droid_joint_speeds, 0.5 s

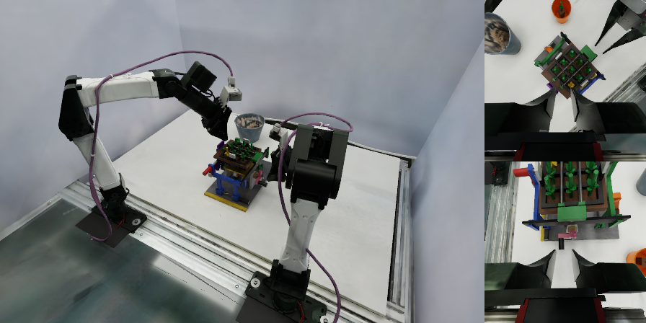R joints 9 101 72 -51 -58 -71, 312 -127 119, -4 85 -52, 99 -2 -10, 34. L joints -37 87 84 -42 6 6, 316 56 228, 50 -50 -71, -70 -71 0, 34. Camera -290 -340 692, 68 37 -63, 47 -88 -1

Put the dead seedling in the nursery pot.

[0.01, 0.02, -0.01, 0.02, 0.02, 0.04, 0.61, 0.00, 0.00, 0.00, 0.00, 0.00, 0.00, 0.61]
